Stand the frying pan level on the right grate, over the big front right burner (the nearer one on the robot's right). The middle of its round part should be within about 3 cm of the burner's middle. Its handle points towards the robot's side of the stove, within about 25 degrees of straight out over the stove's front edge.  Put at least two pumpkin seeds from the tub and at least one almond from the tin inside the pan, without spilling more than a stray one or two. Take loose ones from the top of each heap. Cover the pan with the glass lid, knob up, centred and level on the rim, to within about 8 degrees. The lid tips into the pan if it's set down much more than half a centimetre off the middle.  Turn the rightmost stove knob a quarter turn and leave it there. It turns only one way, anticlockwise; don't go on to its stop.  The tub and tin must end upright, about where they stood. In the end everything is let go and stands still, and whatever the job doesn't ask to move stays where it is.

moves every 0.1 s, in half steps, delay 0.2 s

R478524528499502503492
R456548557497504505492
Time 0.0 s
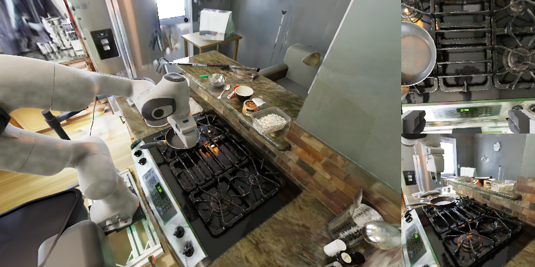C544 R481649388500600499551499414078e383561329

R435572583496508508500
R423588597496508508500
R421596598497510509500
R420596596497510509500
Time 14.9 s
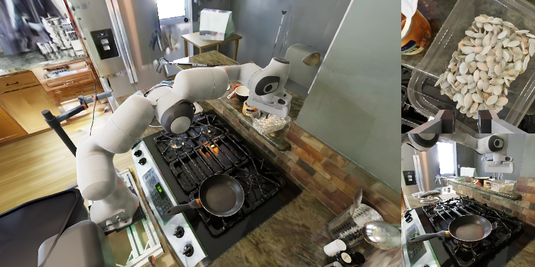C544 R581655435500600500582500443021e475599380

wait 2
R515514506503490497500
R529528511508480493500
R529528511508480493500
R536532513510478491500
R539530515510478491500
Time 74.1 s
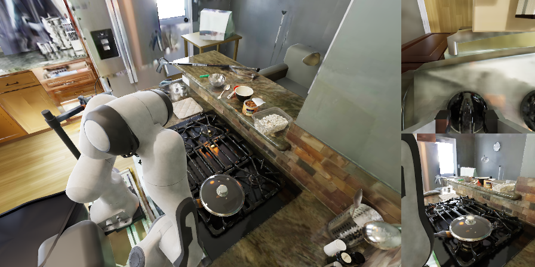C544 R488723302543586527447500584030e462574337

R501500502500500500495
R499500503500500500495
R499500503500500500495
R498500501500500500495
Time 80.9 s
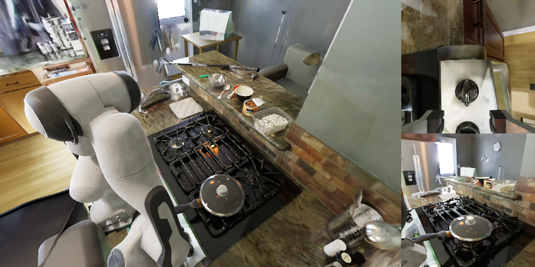C544 R480707297543586528427551455043e442562336

hold
hold
hold
hold
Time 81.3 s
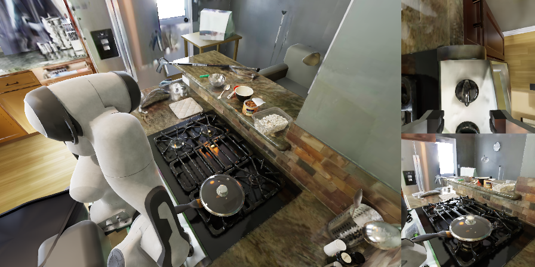C544 R480707297543586528427551455043e442562336

done
